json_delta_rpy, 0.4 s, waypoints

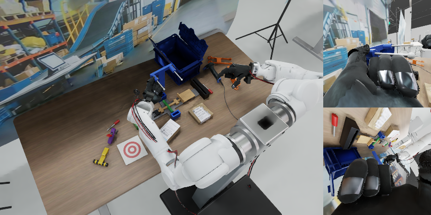R 307 -268 218, -24 90 -36, -96 -26 -3, 72, tips -44 -99 194, -36 -194 195, -19 -128 102, 4 -122 105, 16 -120 95. L 523 43 269, 68 -50 53, -1 -73 -68, 18, tips -14 119 192, -17 153 194, -21 118 118, -1 114 120, 10 115 110. Camera -109 453 1187, 43 -31 -85, -58 -81 0

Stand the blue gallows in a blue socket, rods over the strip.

{"right": {"position": {"x": -0.7, "y": 0.2, "z": 0.1}, "grip": 0.76, "thumb": {"thumb_x": -1.3, "thumb_y": 1.0, "thumb_z": -0.1}, "index": {"index_x": -1.1, "index_y": -1.0, "index_z": -0.2}}, "left": {"position": {"x": -2.0, "y": -1.3, "z": -19.4}, "rotation": {"roll": 0.1, "pitch": 0.7, "yaw": -0.3}, "grip": 0.00, "thumb": {"thumb_x": -0.9, "thumb_y": 0.6, "thumb_z": 0.0}, "index": {"index_x": -0.4, "index_y": 0.7, "index_z": 0.4}}}
